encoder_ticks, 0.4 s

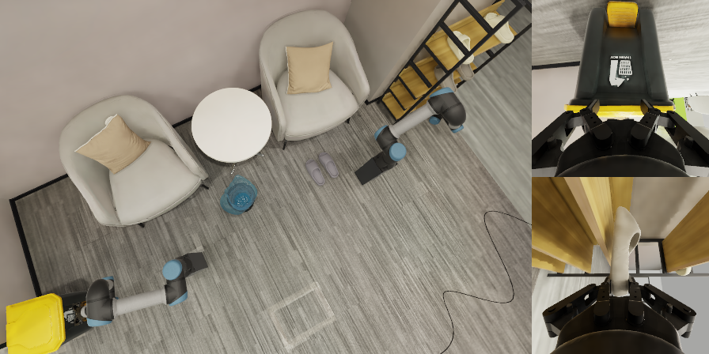R joints -272 -49 102 -53 -302 90, 236 -1582 -72, 50 -87 -1, 0 -1 100, 27. L joints -105 -23 92 -224 -87 -182, 62 1660 -184, 18 89 -41, -98 19 0, 81. Camera -149 265 1869, 22 -11 -97, -46 -89 0
-1049,1494,3209,1444,-1390,3075,27,854,1786,3091,-500,1064,-21,81

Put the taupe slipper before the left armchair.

-1053,1487,3212,1446,-1393,3075,0,854,1786,3091,-500,1064,-21,81
